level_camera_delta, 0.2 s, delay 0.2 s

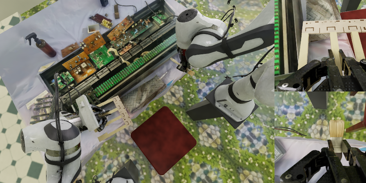R 277 730 320, 30 94 -18, -70 8 -71, 23. L -146 704 70, 56 76 31, 48 0 -88, 14. Camera 825, 0 97 25, 100 0 0

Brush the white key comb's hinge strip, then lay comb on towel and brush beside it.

R491496491501525494477 L546497538503496496486
